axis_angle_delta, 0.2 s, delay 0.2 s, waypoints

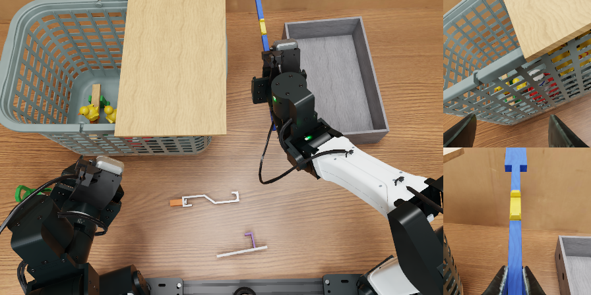R 456 -46 224, 96 15 -25, 15 -99 -4, 10. L 211 269 285, 89 1 -46, -24 -84 -49, 51. Camera 21 35 895, 34 3 -94, -2 -100 -4

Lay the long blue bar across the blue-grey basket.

right position: -7.0 6.2 9.7; rotation: -0.38 -0.48 0.79 36.4; gripper: 0.0
left position: -0.7 -4.8 6.4; rotation: 0.58 0.13 -0.81 39.9; gripper: 5.0
